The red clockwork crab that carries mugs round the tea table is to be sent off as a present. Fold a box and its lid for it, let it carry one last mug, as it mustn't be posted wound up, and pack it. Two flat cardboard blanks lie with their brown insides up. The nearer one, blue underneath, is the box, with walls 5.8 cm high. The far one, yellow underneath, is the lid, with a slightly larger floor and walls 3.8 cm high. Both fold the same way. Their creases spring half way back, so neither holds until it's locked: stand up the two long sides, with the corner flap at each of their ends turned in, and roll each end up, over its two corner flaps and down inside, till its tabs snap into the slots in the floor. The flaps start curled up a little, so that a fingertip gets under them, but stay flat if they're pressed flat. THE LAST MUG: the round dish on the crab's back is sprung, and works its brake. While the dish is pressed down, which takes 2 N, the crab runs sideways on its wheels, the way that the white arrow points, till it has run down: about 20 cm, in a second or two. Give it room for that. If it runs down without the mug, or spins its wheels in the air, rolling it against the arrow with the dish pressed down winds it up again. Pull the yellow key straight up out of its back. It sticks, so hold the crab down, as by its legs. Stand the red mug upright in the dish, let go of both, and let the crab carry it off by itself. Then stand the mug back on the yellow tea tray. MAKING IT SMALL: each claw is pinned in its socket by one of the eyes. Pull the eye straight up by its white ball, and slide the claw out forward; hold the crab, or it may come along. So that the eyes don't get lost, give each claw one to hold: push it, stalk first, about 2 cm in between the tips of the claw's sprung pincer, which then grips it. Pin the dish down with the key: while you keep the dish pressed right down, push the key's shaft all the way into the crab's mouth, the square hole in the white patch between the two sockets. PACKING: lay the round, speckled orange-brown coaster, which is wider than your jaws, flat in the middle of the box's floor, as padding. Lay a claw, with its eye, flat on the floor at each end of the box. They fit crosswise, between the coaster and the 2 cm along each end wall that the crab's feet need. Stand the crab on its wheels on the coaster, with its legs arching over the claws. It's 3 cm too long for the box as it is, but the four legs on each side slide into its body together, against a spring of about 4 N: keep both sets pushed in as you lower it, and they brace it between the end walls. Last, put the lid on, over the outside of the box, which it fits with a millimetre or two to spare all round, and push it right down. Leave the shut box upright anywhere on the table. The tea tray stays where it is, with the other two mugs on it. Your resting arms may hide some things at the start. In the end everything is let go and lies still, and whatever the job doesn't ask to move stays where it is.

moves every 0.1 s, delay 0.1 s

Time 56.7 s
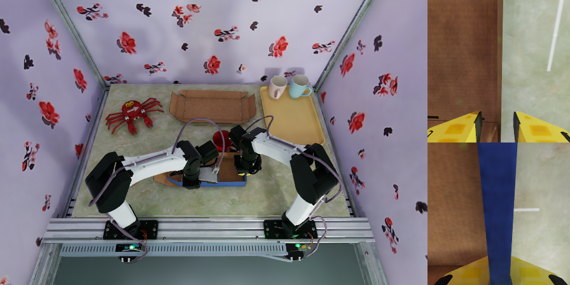C560 R536732346499600492600501501009 L484725336500600503503503400029

R500507508504500499492 L479465495498500496500
R500507508504500499492 L473468495497501493514
R500507508504500499492 L468475493496503490514
R500507508504500499492 L466480493496503490508
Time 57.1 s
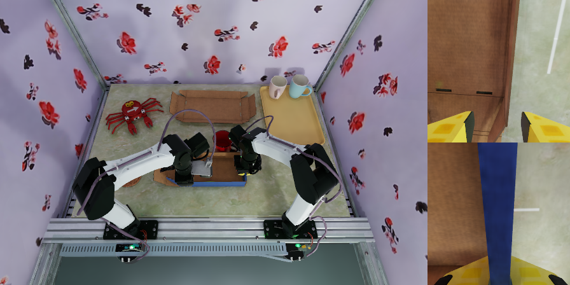C560 R536732346499600492600501501009 L477716338506600505507504400042

R500507508504500499492 L466489489495505490511
R500507508504500499492 L473498486494507491510
R500507508504500499492 L477503486494507492506
R500507508504500499492 L485502487495507493500
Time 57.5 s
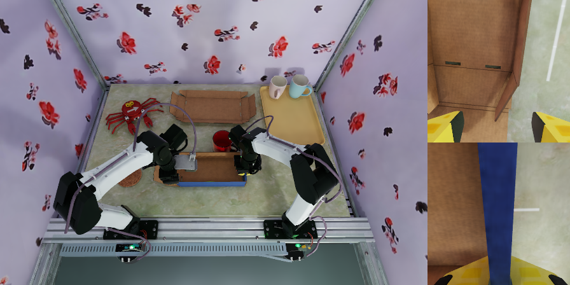C560 R536732346499600492600501501009 L464714339515599504510502401055

R500507508504500499492 L495504488497507494500
R500507508504500499492 L501507489497506495500
R500507508504500499492 L503509490497505496500
R500507508504500499492 L505508494498504496500
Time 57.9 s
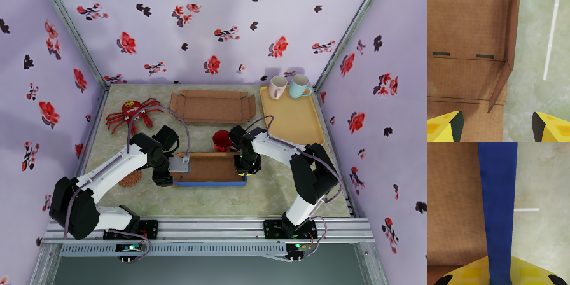C560 R536732346499600492600501501009 L462716337516599501508500400056

R500507508504500499492 L505507497499503496500
R500507508504500499492 L505508497499503496500
R500507508504500499492 L504509496499503496500
R500507508504500499492 L504507496499503496500
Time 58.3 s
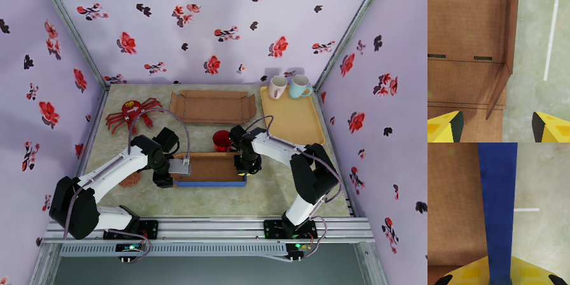C560 R536732346499600492600501501009 L462718337517599501507500400056

R500507508504500499492 L505504496499503496500
R500507508504500499492 L505501497499502496500
R500507508504500499492 L505500496499502497500
R500507508504500499492 L504500495498502497500
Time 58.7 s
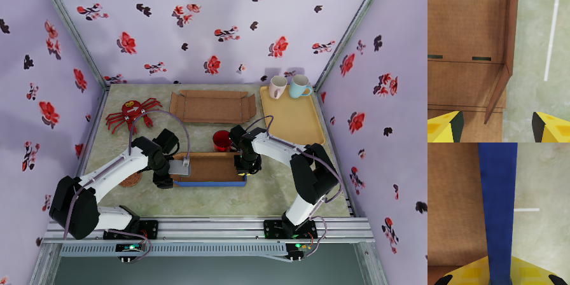C560 R536732346499600492600501501009 L462719337517599501506500400056

R500507508504500499492 L504500495498502497500
R500507508504500499492 L504500495498502497500
R500507508504500499492 L504500495498502497500
R500507508504500499492 L504500495498502497500
R500507508504500499492 L504500495498502497500
R500507508504500499492 L503500495498502497500
R500507508504500499492 L502500496499502498500
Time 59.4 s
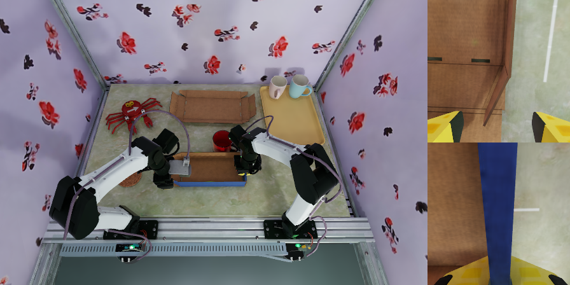C560 R536732346499600492600501501009 L463720337519598500506499400056

R500507508504500499492 L501500498
R500507508504500499492
R500507508504500499492
R500507508504500499492
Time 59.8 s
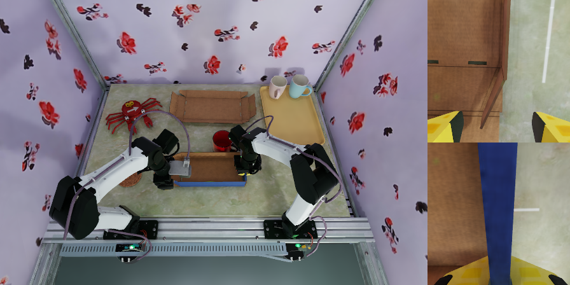C560 R536732346499600492600501501009 L463720336519598499505498400056

R500507508504500499492 L500509500
R500507508504500499492 L500519502500502500500
R500507508504500499492 L499525506500502500496
R500507508504500499492 L500526511
R500507508504500499492 L501519523501502499495
